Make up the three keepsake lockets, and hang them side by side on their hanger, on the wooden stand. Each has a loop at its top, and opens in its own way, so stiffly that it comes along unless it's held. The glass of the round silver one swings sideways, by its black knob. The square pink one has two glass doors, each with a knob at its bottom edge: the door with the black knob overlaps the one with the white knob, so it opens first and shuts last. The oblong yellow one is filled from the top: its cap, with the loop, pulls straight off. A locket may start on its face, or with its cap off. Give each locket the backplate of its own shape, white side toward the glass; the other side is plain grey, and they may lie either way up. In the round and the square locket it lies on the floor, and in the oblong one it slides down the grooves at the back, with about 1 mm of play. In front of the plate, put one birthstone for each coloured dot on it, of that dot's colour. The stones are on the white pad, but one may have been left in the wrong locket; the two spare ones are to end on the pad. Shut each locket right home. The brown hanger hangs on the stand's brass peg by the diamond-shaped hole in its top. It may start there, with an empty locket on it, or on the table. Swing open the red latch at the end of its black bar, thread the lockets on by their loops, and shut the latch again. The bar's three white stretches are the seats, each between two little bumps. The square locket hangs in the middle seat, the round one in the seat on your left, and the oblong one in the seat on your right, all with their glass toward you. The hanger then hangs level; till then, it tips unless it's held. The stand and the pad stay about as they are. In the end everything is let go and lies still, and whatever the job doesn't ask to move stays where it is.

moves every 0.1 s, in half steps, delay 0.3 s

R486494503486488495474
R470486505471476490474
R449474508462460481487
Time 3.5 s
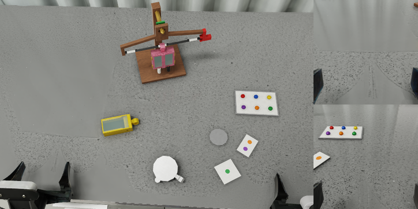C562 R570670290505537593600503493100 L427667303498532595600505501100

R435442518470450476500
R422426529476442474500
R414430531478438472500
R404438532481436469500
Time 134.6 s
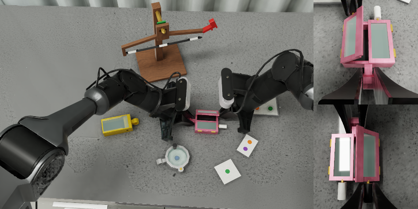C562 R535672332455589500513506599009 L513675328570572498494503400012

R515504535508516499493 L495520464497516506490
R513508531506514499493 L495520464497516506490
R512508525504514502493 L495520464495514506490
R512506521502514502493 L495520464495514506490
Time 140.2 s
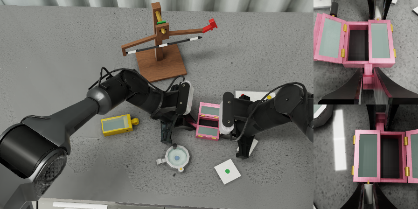C562 R534675319456589508520501598009 L514675325569572492486502401012

R502482500 L495514506
R500474496 L495514508
R497470490 L495514508
R495474484 L493514511
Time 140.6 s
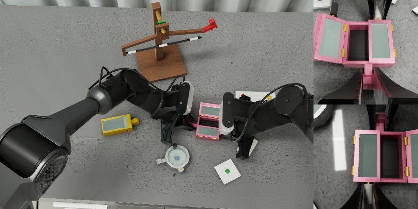C562 R534675319456589508521501598009 L514675325569572491485502401012

R494478480 L493514511
R494484478 L493514511
R494488474 L493514511
R492492473 L493514513
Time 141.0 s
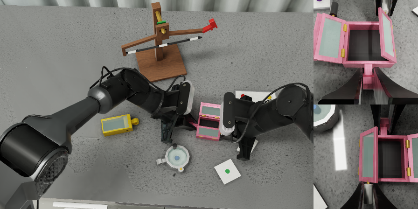C562 R533672317456590508521501598009 L514675325569571491485502401012

R491494471 L492514519502496504490
R489498471 L490514521502494504490
R487500469 L490516523504494506490
R488508471 L490516525504494506490
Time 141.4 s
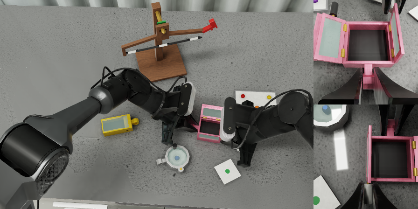C562 R533671313457590509523501597009 L515675323569571488483501401012

R488514473498494504492 L490514527504492504490
R488514477496494504492 L488514527504492504490
R488510481496494502492 L488516527504492504490
R489508485496492502492 L488516529502490504490
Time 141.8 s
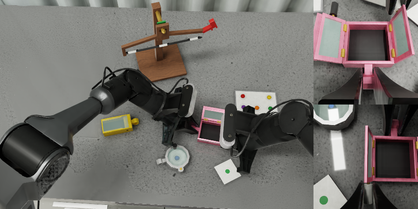C562 R533671310457590512525499597009 L515675322569571487481500402012

R491508485496492502492 L488514529502490504490
R491508485496492502492 L488514529502490504490
R491508485496492502492 L488514529502490504490
R491506487496492500492 L488514529502490504490
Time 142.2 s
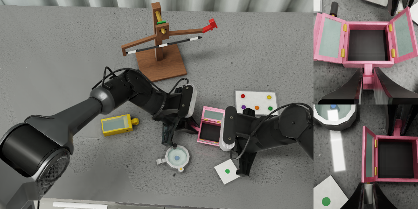C562 R533672309457589513525499597009 L515675322569572487480501402012

R491504489498492500492 L488514529502490504490
R493504491498492500492 L488514529504490504490
R493504491498494500492 L488514529504490504490
R493502491498494500492 L488516529502490504490
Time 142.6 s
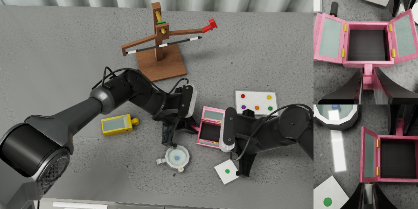C562 R533672309456589512525499597009 L515675322569572487480501402012

R493502493498494500492 L488514527502490504490
R493502493498494500492 L488514527502490504490
R493502493498494500492 L490514529502490504490
R498500500498498500492 L490514529502490504490
R501500510500500500492 L488514529504490504490
R501500510500500500517 L488514529504490504490
R501500508500500500517 L490514529504490504490
R501500510500502500513 L490514527502490504490
R508500519500512500500 L490514527500488504490
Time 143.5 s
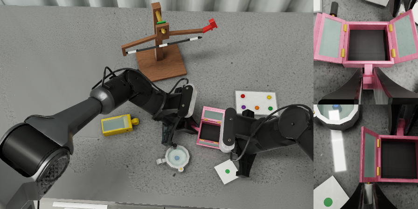C562 R532672309456589512524499597011 L515675322569572487480501402012

R510500521498514500500 L490514527500488504490
R510500521498516500500 L490514529500488504490
R510500519500514500500 L490514527500488504490
R509500515500510498500 L490514525500488504490
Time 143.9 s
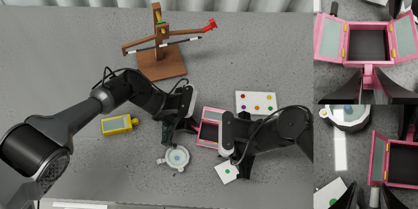C562 R531672307455589509518499598025 L515675322569572487479502402012

R507500513502508498500 L488514523502488504490
R507480509502508498500 L488516521502488504490
R506460505502508498500 L487516517500490504490
R505462494499524494536 L487516515500490504490
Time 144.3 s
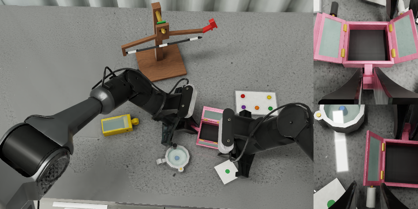C562 R531672308455589509522501598025 L515675322569572487479502402012

R502470482495542492536 L487516513500490504490
R501484470491558491522 L487516513500490504490
R503498462489566489500 L487516515500490504490
R505506461491572487500 L487516517502490506490
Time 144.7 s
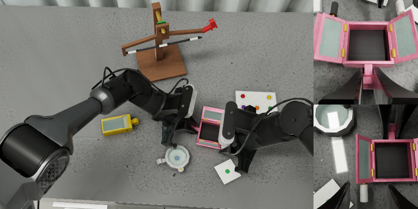C562 R532668309458590513532502595048 L515675322569571487480502402012

R507510463493572487500 L487516517502490506490
R507512469495572486500 L485516517501490506490
R508512475497570486500 L485516517500492504490
R507510487501558488500 L485516517500492504490
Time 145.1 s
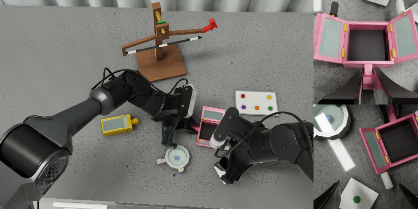C562 R531667301470594517564507577061 L515675322569571488481502402012

R510508495503546490500 L487516517502492506490
R510504501505524492500 L487516515501492506490
R511502507505508492500 L487516517501490506490
R509500509507498493500 L485516517502490504490
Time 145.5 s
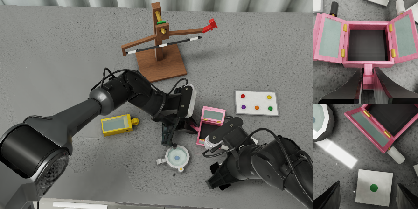C562 R530670296484597520589506546061 L515675322569571488481502402012

R509500509507494493500 L485516517502492504490
R509500509507494493500 L485516517502492506490
R509500511507494493500 L487516517501492506490
R507500509507494493500 L487516517501492506490
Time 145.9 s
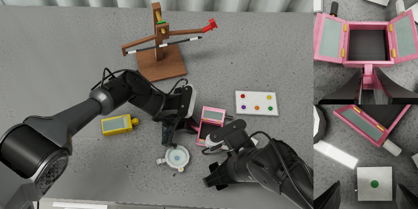C562 R530670295486597520593505537061 L515675322569571488481502402012

R502500506506496496500 L486516519502492506490
R500500504 L486514519502492506490
L485516517502492506490
L485516517502492506490
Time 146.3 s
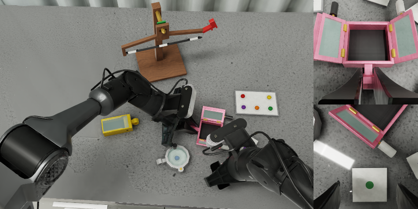C562 R531670296489597522592502539061 L515675322569571488482502402012

L486516519502492506490
L486516519502492506490
L486516519502492506490
L485516517502492506490
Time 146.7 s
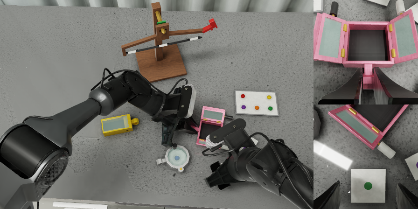C562 R531670296490597523592500540061 L515675322569571488482502402012

R500512502 L486516519502492506490
R498524502 L486516519502492506490
R498534502 L486516519502492506490
R498540502 L485516517502492506490
R498536502 L485516517502492506490
R498530502 L486516519502492506490
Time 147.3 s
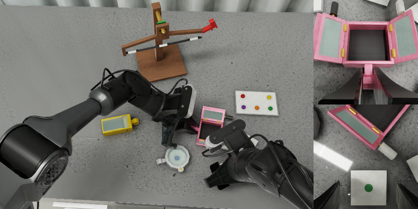C562 R531672296489596524592501540061 L515675322569571488482502402012

R498522502 L486516519502492506490
R500520502 L486516519502492506490
R500514502 L485516517502492506490
R500508500 L485516517502492506490
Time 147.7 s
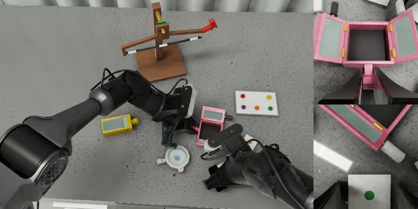C562 R531677296489596524592501540061 L515675322569571488482502402012

R502508498 L486516519502492506490
R502508498 L486516519502492506490
R502508498 L485516517502492506490
R502508498 L486516519502492506490
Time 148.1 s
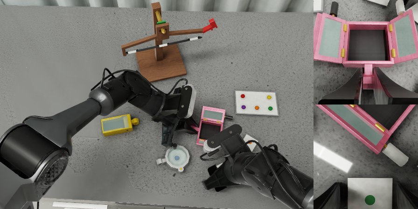C562 R531678297489596525592501540061 L515675322569571488482502402012

R502508498 L486516519502492506490
R502508498 L486516519502492506490
R502504498498498500480 L485516517502492506490
R502504496498498500480 L485516517502492506490
R502504496496500500490 L486516519502492506490
R501504494496500500495 L486516519502492506490
R501504494496500500495 L486516519502492506490
R501504494 L486516519502492506490
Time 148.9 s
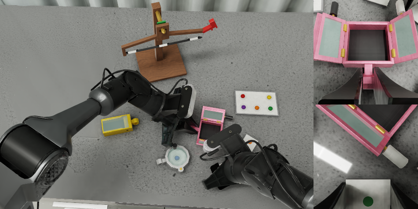C562 R531678297488596525591500541046 L515675322569571488482502402012

R501504494496500500506 L485516517502492506490
R502504496 L485516517502492506490
R502504496 L486516519502492506490
R502504496 L486516519502492506490
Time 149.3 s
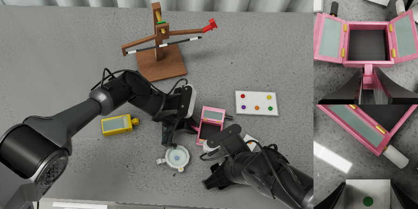C562 R531678297488596525591500541046 L515675322569571488482502402012

R502504496 L486516519502492506490
R502504496 L485516517502492506490
R502504496 L489508513500494504490
R502504496 L493502509500496502490
R502504496 L496494502500498502490
R502504496 L500488498500500500490
R502486496 L500490498
R502468496 L500490498
R503450494 L500490500500500500516
R502434498 L500490500500500500516
R500426502502504502500 L498490500500500500512
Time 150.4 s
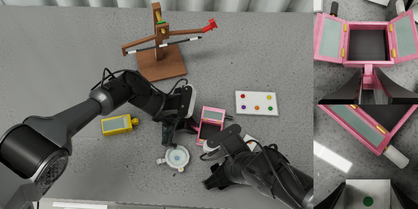C562 R531678297488596524591501541046 L515675322569571488482502402012

R500424504502506502500 L500484504
R499430510502514502500 L495462506500494496500
R497436514502522502500 L487442509
R494444529502532502500 L475428508502488498500
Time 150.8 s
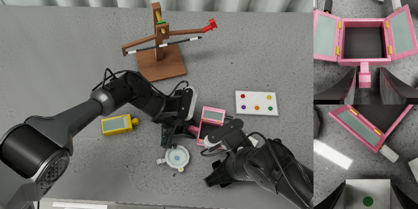C562 R531672297489597522591500541046 L514677321567573487479501402026

R492452543502536500500 L465424511504482498500
R487470561502544500500 L442430507504468498500
R484480574502548500500 L424442498502458498500
R483498582502552500500 L405458498502450498500
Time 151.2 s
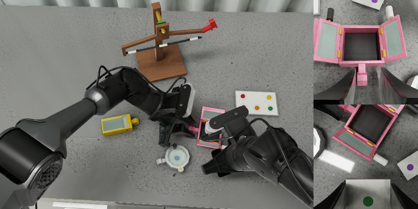C562 R529662300491597524596501529046 L512670320568572488482500402026

R483508582504552500500 L398466503504444498500
R490518571504550500500 L416482507504448498500
R495520559506544499500 L437494513504452498500
R498518542506534499500 L465500519502468498500
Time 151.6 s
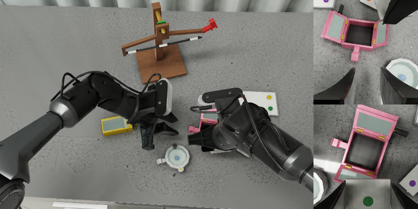C562 R524662312498597524600501504046 L500661318569572501502500400026

R501514532508526501500 L486500523502480498500
R502508524510516501500 L496500524504486498500
R504506518510510501500 L498500524504488498500
R507496511508504499500 L498500522504490498500
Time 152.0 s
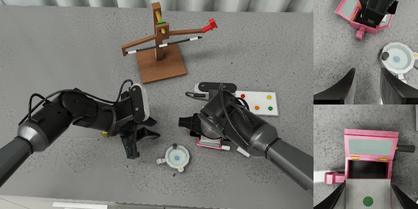C562 R522670320506597522598499480046 L491659316567572514520500402026

R506488505506502499500 L498500522502492498500
R508486503 L498500518502494500500
R508486503 L499502512
R508486503 L499502508
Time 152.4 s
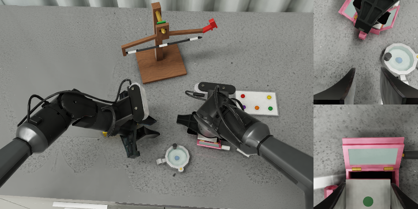C562 R521674322506597524597500474046 L491659317568572516523501403026

R508486503 L501502506
R506488503 L500502504
R506488501
R504488502
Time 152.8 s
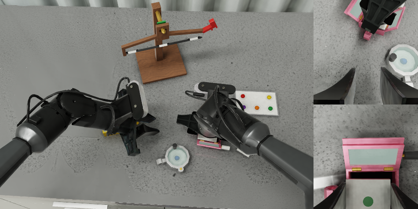C562 R521674323506597524597500475046 L491659318567572518525501403026

R502488502
R502490500
R502492500
R500494500
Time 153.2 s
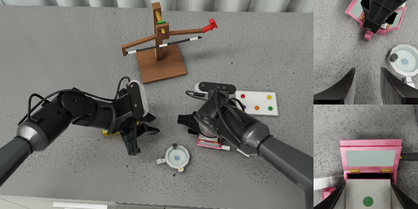C562 R522674323507597524597499475046 L491659319567572518525501403026

hold
hold
hold
R502502502502498502500
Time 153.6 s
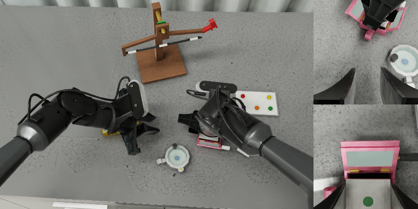C562 R522673323507596525597500474046 L491659319567572518525501403026

R504506504502496504500
R502506504
R498506504
R494504502
R494504502
R494504501
R494504501
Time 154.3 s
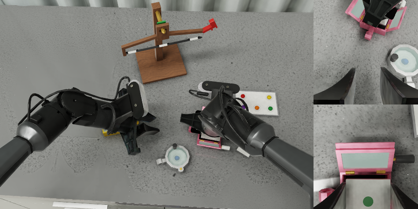C562 R523673323506596526597501474046 L491659319567572518525501403026

R496502500
hold
hold
hold
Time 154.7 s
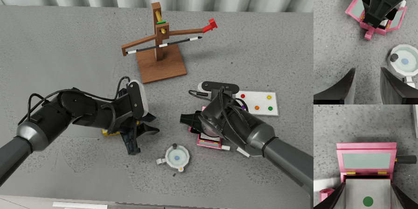C562 R523673323506596526597501475046 L491659319567572518525501403026

hold
R500500500500500500514
R500500500500500500508
hold
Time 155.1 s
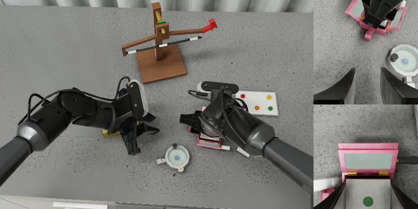C562 R523673323505596527597502476046 L491659319567572518525501403026

hold
hold
hold
hold
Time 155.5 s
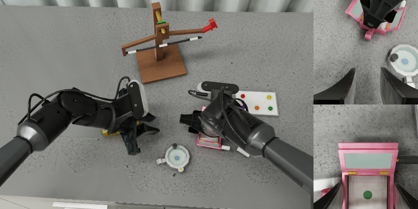C562 R523673323505596527597502476055 L491659319567572518525501403026

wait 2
R502480500
R504460500
R521450506500506500469
R537452511500514498469
R576464524502520496483
R605474533502524496500
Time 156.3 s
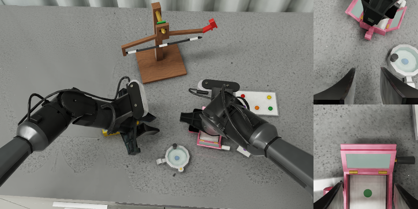C562 R523670324504596527597502476048 L491659319567572518525501403026

R630486543504526496500
R640498544503526494500
R634512543503524494500
R624520546504522496500
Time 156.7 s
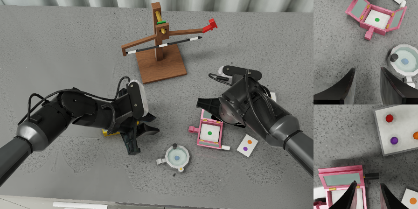C562 R535664329508596528594503465024 L491659319567572518525501403026

R596526538504520496500
R573534532504518496500
R540528519502510496500
R519518512
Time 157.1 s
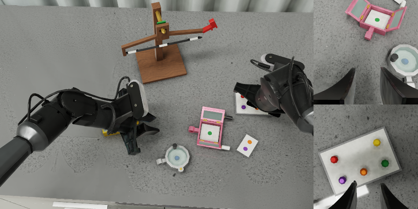C562 R557665335513595528587503451024 L491659319567572518525501403026

R507510507
R502508506
R504508506
R504508506
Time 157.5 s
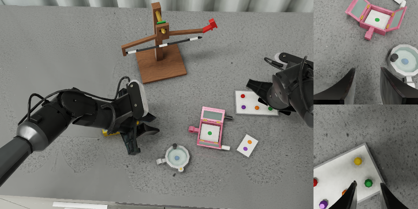C562 R563668338516595529584502446024 L491659319567572518525501403026

R502506504
R502504504
hold
hold
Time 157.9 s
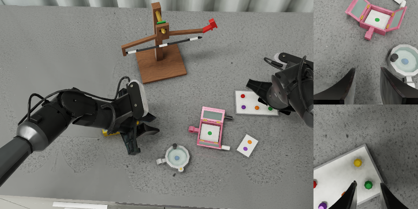C562 R564669338516594529584502446024 L491659319567572518525501403026

hold
hold
R500514502
R500530504
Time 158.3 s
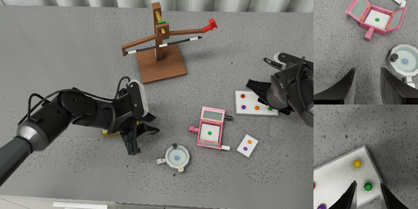C562 R564669339517594528584501446024 L491659319567572518525501403026

R500540504
R502544502
R502536500
R500528500
R500516500
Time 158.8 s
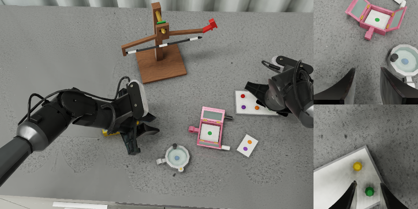C562 R564673339517594529584501446024 L491659319567572518525501403026

R500508498
R500508496
R499508494
R499508494
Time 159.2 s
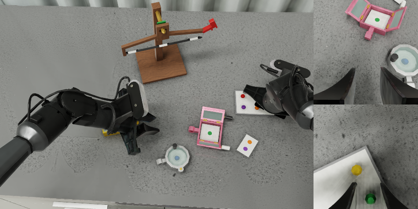C562 R564677340517594530584502446024 L491659319567572518525501403026

R499508494
R499508494
R499508494
R499506494498500500476
R500504496498500500476
R498504496496500502490
R498504494496500502491
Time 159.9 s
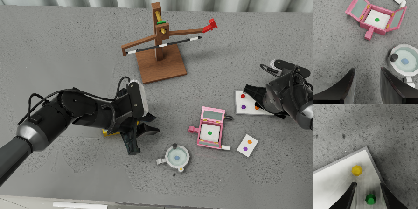C562 R564677340517594530584502446018 L491659319567572518525501403026

R498504496498500502491
R498504496498500502491
R498504496
R498504496
R498504496
R498504496
R498504496
R498504496
R493482493498498502491
R489460491498496502491
R471452484498488500491
R452442482500480500491
R415444471502468502491
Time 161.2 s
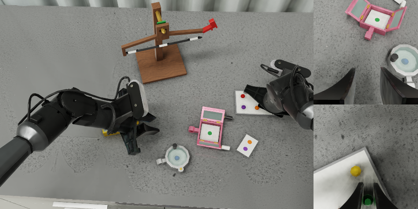C562 R564677340517594529585501447010 L491659319567572518525501403026

R386448461504462502491
R365460451504460502491
R361472446502460502491
R369486445500462502491
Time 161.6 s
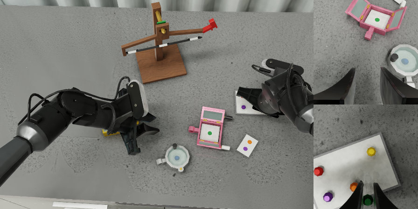C562 R556671336514595530590501457010 L491659319567572518525501403026

R379494448502464500491
R406502460502468500491
R429508470502470500491
R461502487504480500491
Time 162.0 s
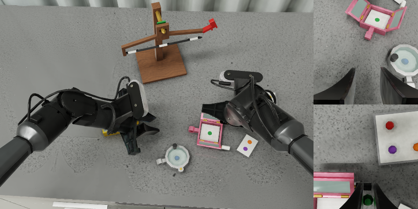C562 R533669328505594532598501480010 L491659319567572518525501403026

R480498498504488500491
R490496501504494500491
R494494502
R494494502
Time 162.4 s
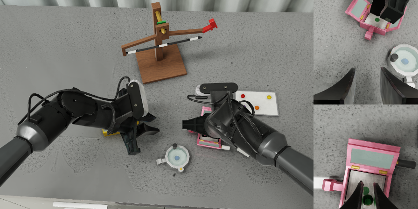C562 R523670322501595533600502493010 L491659319567572518525501403026

R494494504
R496494504
R496494502
R496494502
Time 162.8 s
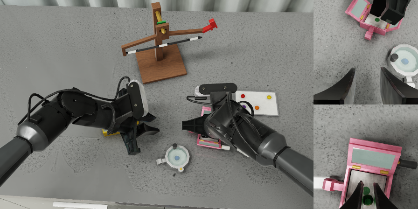C562 R523671322501594533600501494010 L491659319567572518525501403026

R498496502
R498496502
R498496502
hold
